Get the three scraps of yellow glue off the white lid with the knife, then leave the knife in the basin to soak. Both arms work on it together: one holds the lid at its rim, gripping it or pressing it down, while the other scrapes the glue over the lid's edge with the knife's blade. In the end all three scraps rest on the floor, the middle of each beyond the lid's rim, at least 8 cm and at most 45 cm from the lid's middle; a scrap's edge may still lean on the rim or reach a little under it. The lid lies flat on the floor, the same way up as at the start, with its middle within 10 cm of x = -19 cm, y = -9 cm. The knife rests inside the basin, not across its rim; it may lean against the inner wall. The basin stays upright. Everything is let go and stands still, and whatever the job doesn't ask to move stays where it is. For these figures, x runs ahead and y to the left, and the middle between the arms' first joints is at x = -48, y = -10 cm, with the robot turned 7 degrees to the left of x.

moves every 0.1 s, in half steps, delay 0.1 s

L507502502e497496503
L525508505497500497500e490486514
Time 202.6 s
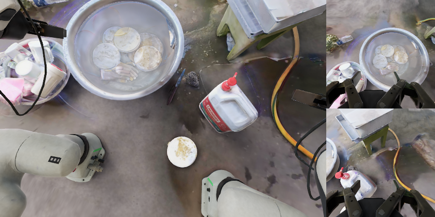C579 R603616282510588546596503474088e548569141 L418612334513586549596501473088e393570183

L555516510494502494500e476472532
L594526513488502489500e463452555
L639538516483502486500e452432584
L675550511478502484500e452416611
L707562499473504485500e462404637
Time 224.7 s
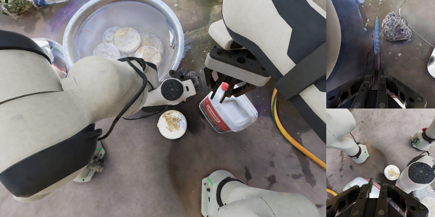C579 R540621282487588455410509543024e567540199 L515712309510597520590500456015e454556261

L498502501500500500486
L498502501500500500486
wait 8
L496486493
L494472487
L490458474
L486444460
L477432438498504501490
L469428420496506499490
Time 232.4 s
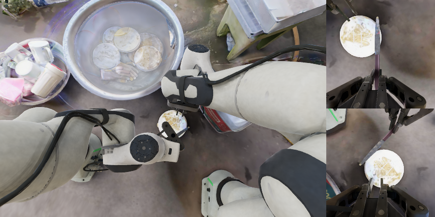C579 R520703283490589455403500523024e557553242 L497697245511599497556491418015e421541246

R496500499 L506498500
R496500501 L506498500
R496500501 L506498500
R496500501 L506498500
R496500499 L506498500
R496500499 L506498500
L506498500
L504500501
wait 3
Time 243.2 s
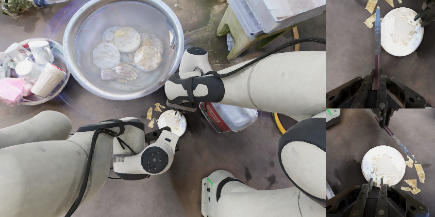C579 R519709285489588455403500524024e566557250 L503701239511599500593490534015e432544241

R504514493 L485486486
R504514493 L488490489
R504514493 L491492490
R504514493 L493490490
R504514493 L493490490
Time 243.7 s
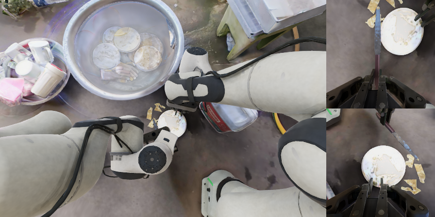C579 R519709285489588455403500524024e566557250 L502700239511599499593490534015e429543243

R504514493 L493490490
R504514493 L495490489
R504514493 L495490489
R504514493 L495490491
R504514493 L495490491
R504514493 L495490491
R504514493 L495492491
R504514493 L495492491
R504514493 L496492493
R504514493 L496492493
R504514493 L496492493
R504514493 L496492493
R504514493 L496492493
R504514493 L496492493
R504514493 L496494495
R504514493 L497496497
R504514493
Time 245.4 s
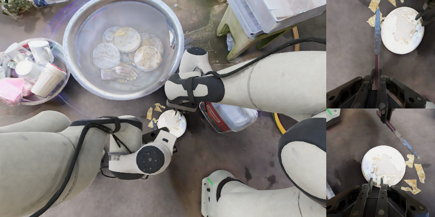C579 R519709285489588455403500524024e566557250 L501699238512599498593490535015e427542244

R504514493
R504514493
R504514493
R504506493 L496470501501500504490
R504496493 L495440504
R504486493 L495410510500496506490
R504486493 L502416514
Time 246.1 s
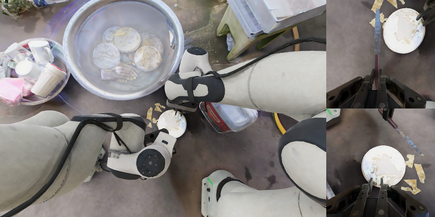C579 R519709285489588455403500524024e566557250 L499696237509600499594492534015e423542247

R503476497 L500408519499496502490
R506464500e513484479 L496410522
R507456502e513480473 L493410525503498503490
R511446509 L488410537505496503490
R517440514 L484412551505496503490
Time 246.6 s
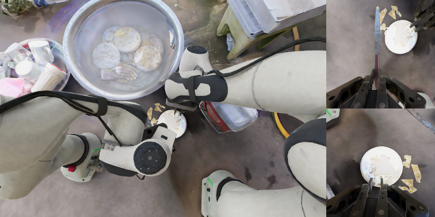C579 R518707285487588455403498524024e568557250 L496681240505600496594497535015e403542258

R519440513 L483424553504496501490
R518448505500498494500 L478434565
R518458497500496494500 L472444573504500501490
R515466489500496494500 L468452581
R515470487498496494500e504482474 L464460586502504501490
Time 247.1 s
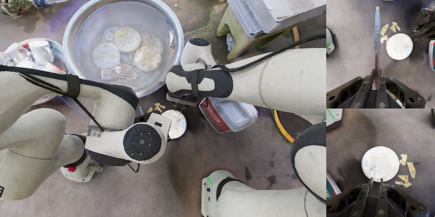C579 R518702289486588455403498525024e569556249 L491669249502600497593499538015e386546262

R515470487498498494500e507482475 L461468591
R517472488500498494500 L460472594499506498490
R519478488500498494500 L471480570499506498490
R519480486498498494500 L472482571499508498490
R518482484498496494500 L471484576501510498490
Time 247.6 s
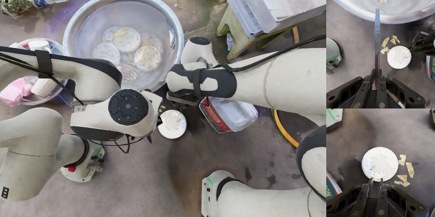C579 R518701289486588455403497525024e571556248 L484665263501600496593501537015e374550262

R516482483498496494500 L467484590504510499490
R516482483498496494500 L475486575504508499490
R516482483498496494500 L476486578503510497490e472514492
R516482485498496494500 L476486585504512499490e477512494
R518482484498496494500e507488483 L473488596502514499490
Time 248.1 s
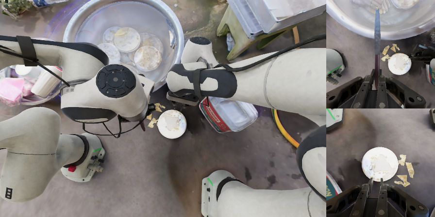C579 R518701289486588455403497525024e571556248 L478664274501600495594501533015e367553261

R517484486500498494500e507488483 L481484581502510499490
R515486489500498494500 L481484589504512499490
R513490488 L480484598506514498490
R513492488 L477484610506514500490
R510492486 L480484592504512501490
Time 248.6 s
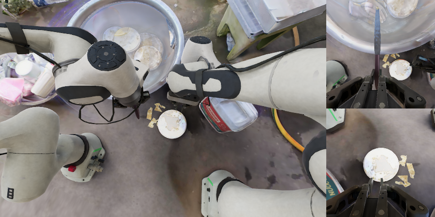C579 R519699289487588455403498524024e572556248 L472664288501600494597500526015e364556262

R510492486 L479486596504512501490
R510492486 L477488601507514502490
R511492488 L472488613507516502490
R511492488e506494492 L478488599507512504490
R512492490e508494491 L475494604507512504490
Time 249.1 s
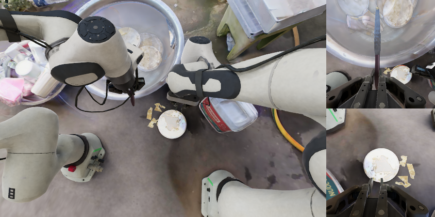C579 R519699289487588454403498524024e573556248 L468664301503600493598498519015e362557262

R510494491 L473500609508514506490
R508496491 L470506620509516508490
R506498492 L469516625509518508490
R506498492 L474526625511518507490
R504498493 L480530619511518507490
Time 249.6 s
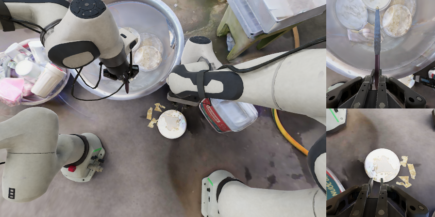C579 R520699288488588455403499524024e574555247 L462667315504600492599497511015e364557265

R506498492 L483540614511520507490
R506498492 L484546612511522507490
R506498492 L484550612512522507490e610456531
R505498494 L483556610513522509490e617458533
R505498494 L481558608515522508490
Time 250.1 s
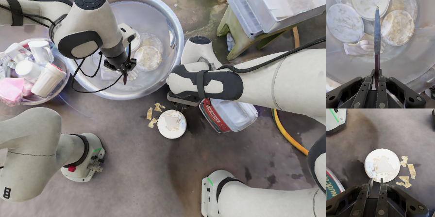C579 R520699288488588455403499524024e574555247 L458678328504599490600496499015e372554272

R505498494 L482558606514520510490
R505498494e510500499 L486554596513516509490
R505498494e510500499 L490546589515514508490
R503498495 L494530581516510505490
R503500495 L497520572516508505490
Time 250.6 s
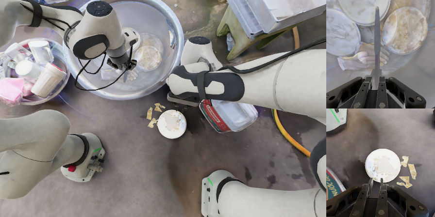C579 R520699288489589455403500524024e574555247 L456693335502599489599497490015e383553281

R501500496 L498510568516506504490
R499502496 L501504565515504502490
L505494563515502500490
L507490563515500500490
L507490563515498500490
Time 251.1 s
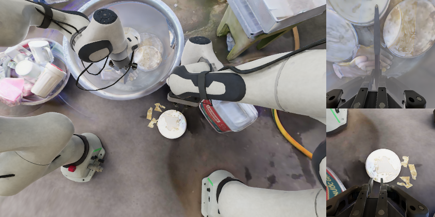C579 R520698288489589455403500524024e575555247 L454701336499600490599500485015e388555287

L508492560514496498490
L510486560514496498490
L510488560511496496490
L510490560511496496490
L512488559511496496490
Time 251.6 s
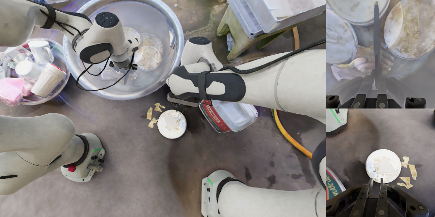C579 R520698287489588454403500523024e575555247 L454704337498600491599501485015e389556289

L512486559511496496490
L512480559511496496490
L512478559511496496490
L512476559511496496490
L512476559511496496490
L512476559511496496490
L512476559511496496490
L512476559511496496490
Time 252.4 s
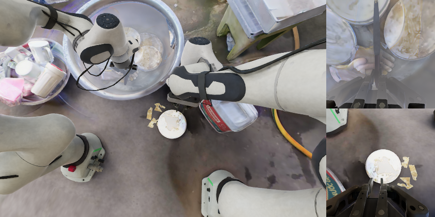C579 R520699287489588454403500523024e575555247 L454705337498600491599501485015e389557290

L512478553511496496490
L509484535508498498490
L505492515
L504496505
L503496503
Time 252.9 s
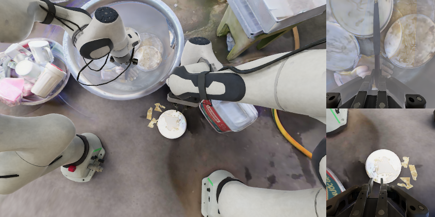C579 R520699287489588454403500523024e575555247 L455703344499600495599500487015e389557291

L503496503
L503496503
L503496503
L503496503
L503496503
L501496504
L501496502
L499496502
hold
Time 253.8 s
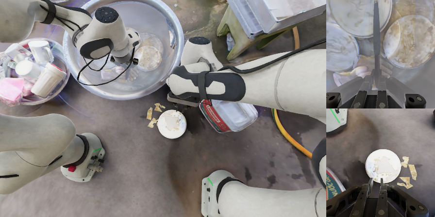C579 R520699287489588454403500524024e575555247 L455703344499600496599500487015e389557291

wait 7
L499498498500500500526
L498498499500500500526
L498498499500500500526
L498498499500500500516
hold
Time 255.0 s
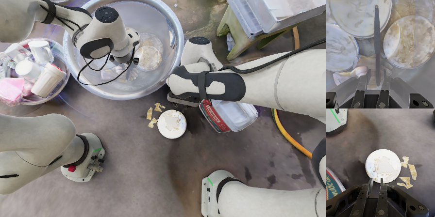C579 R520699287489588454403500524024e575555247 L456703344500600496599500486039e389557291

hold
hold
L496498499
L496498499
L496500499
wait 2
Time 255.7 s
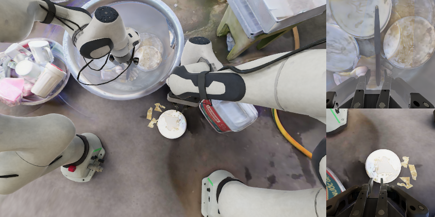C579 R520699287489588454403500524024e575555247 L456702344500600496599500487041e388557290

L497488497
L497478497
L497448497
L492426494
L487394491
L481374491500502506500
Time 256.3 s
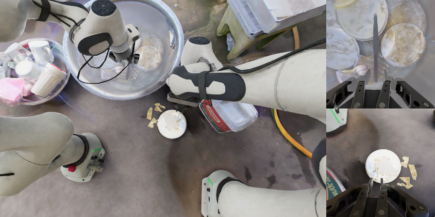C579 R520699287489588454403500524024e575555247 L458694345502600496599497488041e386555286

L478364488500504506500
L478362484498504507500
L484364482497504503500
L493358485494504500500
L504398484492504494500e452508467
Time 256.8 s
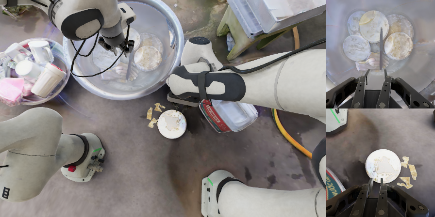C579 R520699287489588454403500524024e575555247 L455670346497600500599503489041e382549270

L507438483491504492500e462510485
L507478481491504492500
L504500478489506493500
L506504477490506495500
L506504477490506495500
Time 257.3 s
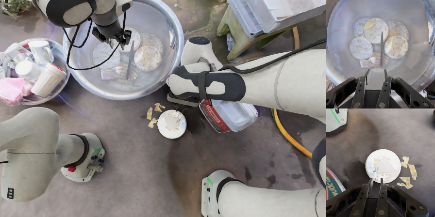C579 R520699287489588454403500524024e575555247 L454657347497600500599503489041e378549265

L506504477490506495500
L506504477490506495500
L506504477490506495500
L506504477490506495500
L506504477490504495500
L505504482493504496500
L505502488495502497500
L503502491
L504502493
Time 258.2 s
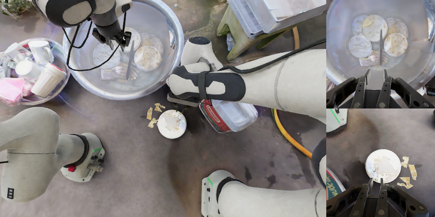C579 R520699287489588454403500524024e575555247 L455657345498600497599502488041e377549265

L504502493
L504502493
L504502493
L504502493
L505502494
L505502494
L503502497
L503504497
L503504497
L503504497
L503504497
L503504497
L503504497
L503504497
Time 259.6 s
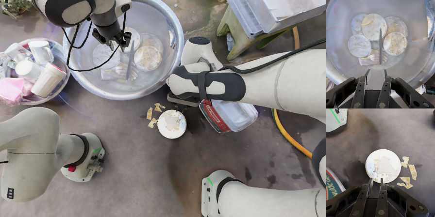C579 R520699287489588454403500524024e575556247 L455657344499600496599501487041e377549266

hold
hold
hold
hold
hold
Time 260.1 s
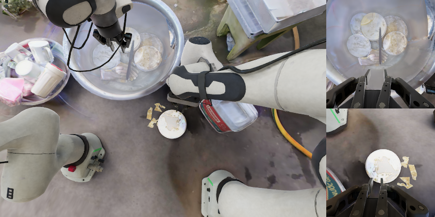C579 R520699287489588454403500524024e575556247 L455657344499600496599501487041e377550266

hold
hold
hold
hold
hold
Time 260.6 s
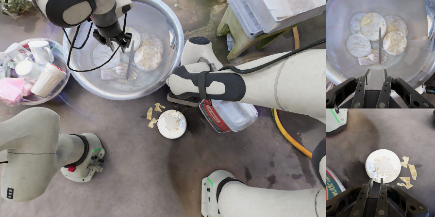C579 R520699287489588454403500524024e575556247 L455657344499600496599500487041e377550266

hold
hold
hold
hold
hold
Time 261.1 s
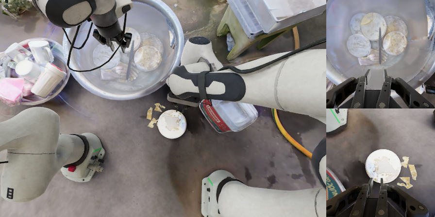C579 R520699287489588454403500524024e575556247 L455657344499600496599500487041e377550266

done
